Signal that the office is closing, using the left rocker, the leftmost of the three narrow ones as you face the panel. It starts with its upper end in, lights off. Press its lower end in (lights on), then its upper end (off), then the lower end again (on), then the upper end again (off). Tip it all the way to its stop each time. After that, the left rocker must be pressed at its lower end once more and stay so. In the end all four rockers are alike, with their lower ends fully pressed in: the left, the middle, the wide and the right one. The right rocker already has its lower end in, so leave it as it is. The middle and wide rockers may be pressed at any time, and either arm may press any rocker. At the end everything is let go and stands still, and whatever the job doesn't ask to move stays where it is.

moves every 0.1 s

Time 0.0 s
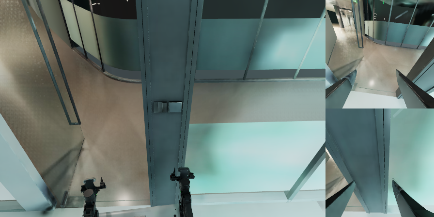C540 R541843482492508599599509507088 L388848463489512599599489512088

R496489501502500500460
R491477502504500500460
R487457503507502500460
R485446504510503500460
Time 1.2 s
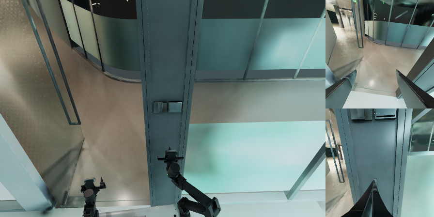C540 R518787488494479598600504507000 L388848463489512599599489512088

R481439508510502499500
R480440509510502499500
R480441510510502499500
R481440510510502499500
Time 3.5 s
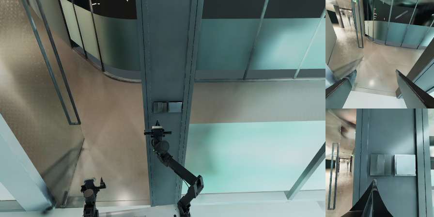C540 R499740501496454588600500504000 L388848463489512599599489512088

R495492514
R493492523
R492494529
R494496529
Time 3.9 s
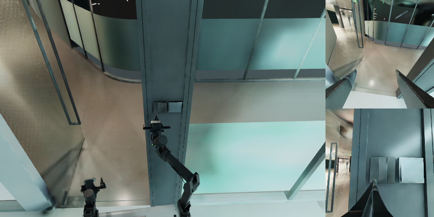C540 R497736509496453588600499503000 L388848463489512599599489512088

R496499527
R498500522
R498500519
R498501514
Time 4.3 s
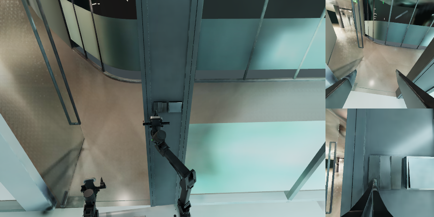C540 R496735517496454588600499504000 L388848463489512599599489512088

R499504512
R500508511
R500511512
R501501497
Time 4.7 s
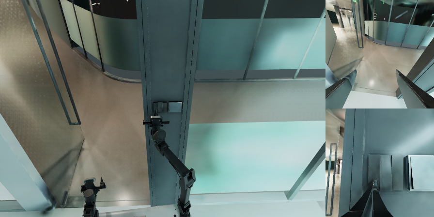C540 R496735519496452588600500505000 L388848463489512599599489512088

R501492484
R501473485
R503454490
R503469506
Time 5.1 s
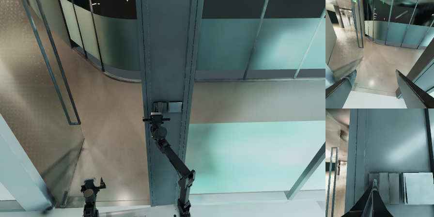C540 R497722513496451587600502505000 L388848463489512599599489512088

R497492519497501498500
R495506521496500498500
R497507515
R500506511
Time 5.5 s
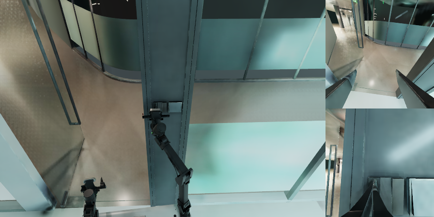C540 R496721519495453588600499505000 L388848463489512599599489512088

R500509512
R500509498
R501510484
R502523486498502500500
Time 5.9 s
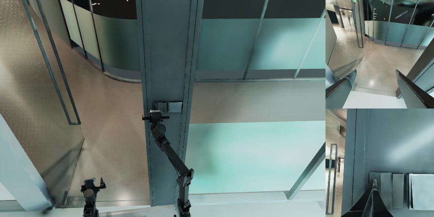C540 R496725516494454589600499506000 L388848463489512599599489512088

R504529491
R504530499
R502520506
R504510511
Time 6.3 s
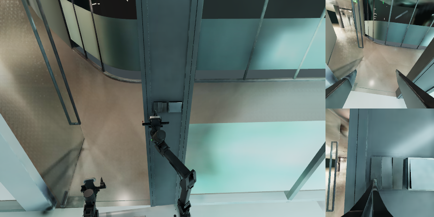C540 R496734516495454589600499505000 L388848463489512599599489512088

R503505512
R499507512
R499509511
R500512512
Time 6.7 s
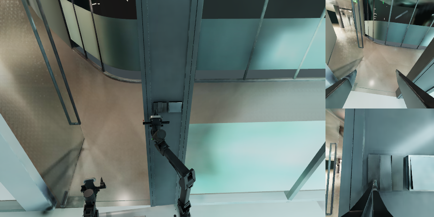C540 R496735519496452588600501505000 L388848463489512599599489512088

R500502498
R501492484
R501474485497502499500
R504454490
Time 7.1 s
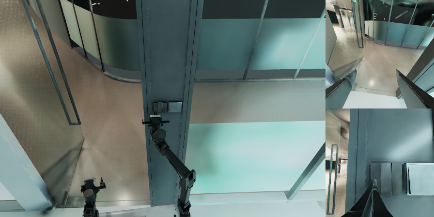C540 R496727514496452588600501506000 L388848463489512599599489512088

R503468506
R497492519497501498500
R494507521496500497500
R496507515
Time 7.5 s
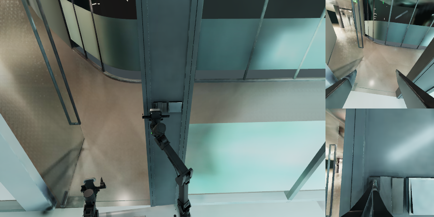C540 R496721518496453588600499504000 L388848463489512599599489512088

R500506511
R500509512
R500509498
R501510484
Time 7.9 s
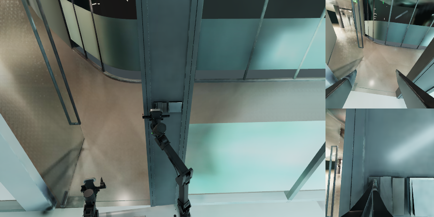C540 R496723518495453588600499506000 L388848463489512599599489512088

R502523486
R504530491
R504531499
R502520507
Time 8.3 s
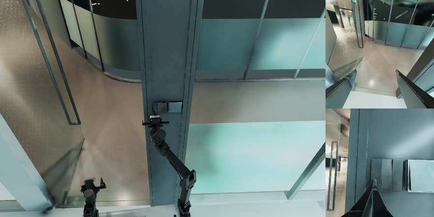C540 R495734516494455589600498505000 L388848463489512599599489512088

R504509511502501502500
R503505512
R499507512
R499509511
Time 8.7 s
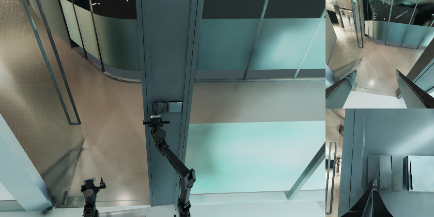C540 R496735519496453588600499505000 L388848463489512599599489512088

R499512512
R501506497
R502500484
R515499486497502500500
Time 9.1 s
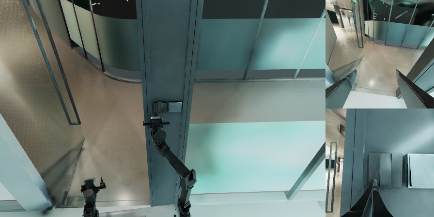C540 R496736518495454588600499505000 L388848463489512599599489512088

R528496492
R522501507
R507505515
R499507516
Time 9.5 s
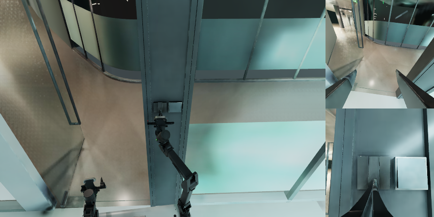C540 R504735518497454589600500504000 L388848463489512599599489512088

R499506513
R500507510
R500511511
R504505498
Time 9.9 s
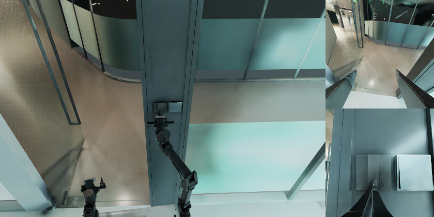C540 R504735519496452588600501505000 L388848463489512599599489512088

R509499485
R508498486
R521495488
R530501494
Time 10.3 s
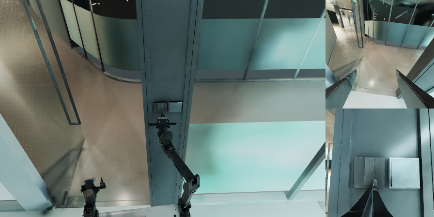C540 R509734514496454589600500504000 L388848463489512599599489512088

R535502494
R535500498
R535502505
R532504509
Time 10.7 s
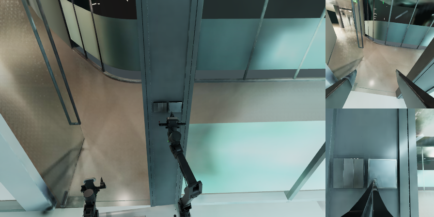C540 R524733514498453588600500503000 L388848463489512599599489512088

R521503513
R512502516
R504503515
R501505513
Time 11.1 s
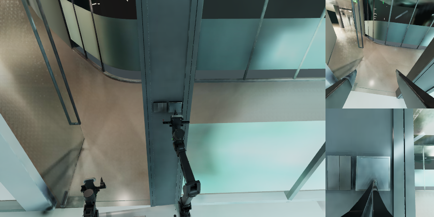C540 R528734519497454589600500504000 L388848463489512599599489512088

R500507510
R500511512
R501507497
R502502482
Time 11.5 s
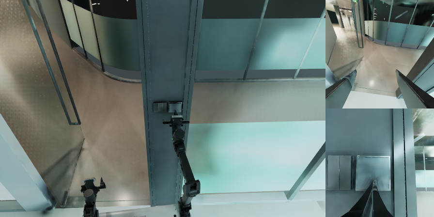C540 R528735518496453588600500505000 L388848463489512599599489512088

R502499481
R504501476501501501540
R503513478499501500540
R503514479499501500540
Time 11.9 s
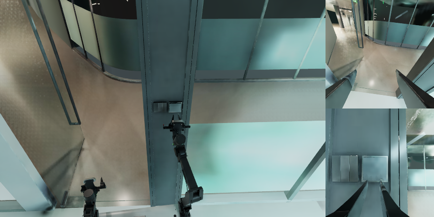C540 R529737509495454589600500505037 L388848463489512599599489512088

R503507485500501501540
R503509490500502501540
R502511493500502501529
R503510493500501501513
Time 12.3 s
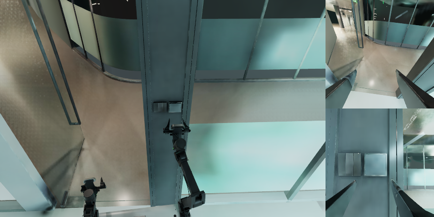C540 R529740504495454589600500505085 L388848463489512599599489512088

R503507494
R502506495
R502507496
R502507496
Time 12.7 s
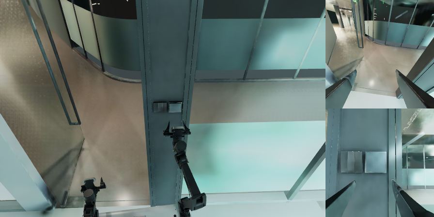C540 R529742502495454589600500506087 L388848463489512599599489512088

R502506496
R502504497
R503502499
R502501501
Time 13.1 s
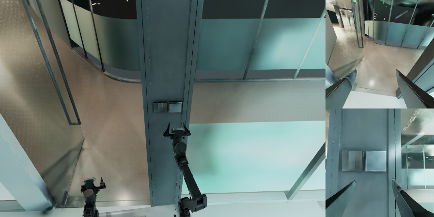C540 R529743501495454589600500506087 L388848463489512599599489512088

R502501501
R502502501
R502502501
R502501501
R502501501
R502501501
R502500501
R502501501
R502501501
R502501501
R502501501
R502501501
hold
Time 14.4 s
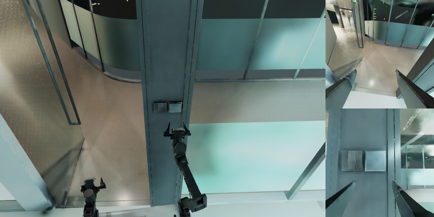C540 R530744501496454589600501505087 L388848463489512599599489512088

hold
hold
hold
hold
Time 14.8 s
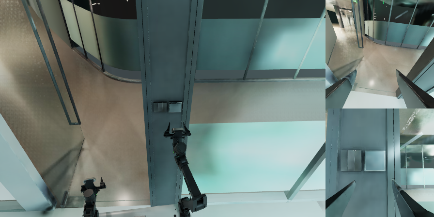C540 R530744501497454589600501504087 L388848463489512599599489512088

hold
hold
hold
hold
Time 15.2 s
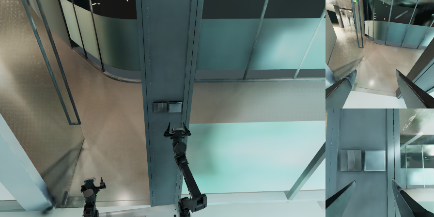C540 R530744501497454589600501504087 L388848463489512599599489512088

done
